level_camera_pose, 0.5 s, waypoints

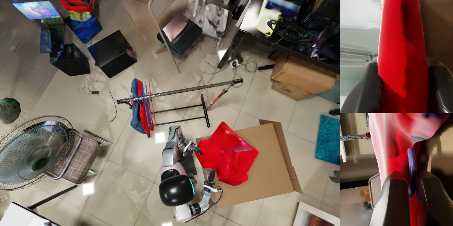R 299 1209 -201, 41 27 87, -12 96 -24, 4. L 216 1217 -72, 80 -1 -60, 0 100 -1, 22. Camera 1222, 0 98 18, 100 0 0
R575802200541527587488596476004 L554804232580499440500600499022

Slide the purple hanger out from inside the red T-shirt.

R575802200541526587488597477015 L554804232580500440500600499000
